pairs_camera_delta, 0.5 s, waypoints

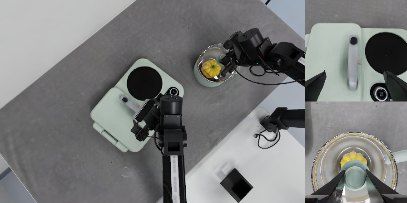R 277 -166 781, -32 -17 93, 71 -69 12, 30. L -31 37 723, -49 -26 83, 61 -78 12, 87. Camera 909, 0 -17 -99

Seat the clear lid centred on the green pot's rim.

R: position x=-6 y=+2 z=+28 rotation rx=-0.3 ry=-0.1 rz=+0.1 grip=-30 | L: position x=+6 y=+12 z=+14 rotation rx=-4.3 ry=+1.7 rz=+0.9 grip=+1
